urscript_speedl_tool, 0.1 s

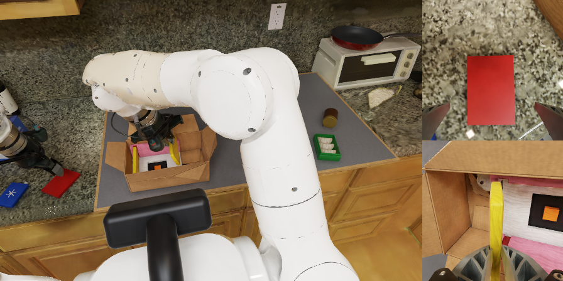R -121 548 566, 27 91 32, -92 34 -19, 10. L -504 654 540, 10 97 23, 92 -1 -39, 84. Camera 735, 0 69 72, 100 0 0

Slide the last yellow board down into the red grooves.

speedl(in_tool([0.011, 0.009, 0.024, 0.00, 0.00, 0.00]), a=5) # right
rq_move(255) # right
speedl(in_tool([0.000, 0.000, 0.000, 0.00, 0.00, 0.00]), a=5) # left
rq_move(0) # left
